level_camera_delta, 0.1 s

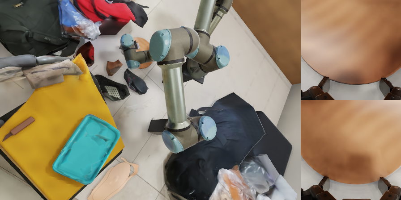R 616 1241 599, -28 95 -10, -35 0 94, 87. L 396 1240 518, 29 95 10, 34 0 -94, 88. Camera 1247, 43 89 14, 90 -43 0

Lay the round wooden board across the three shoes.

R497494498499500501501 L504495500500501499500
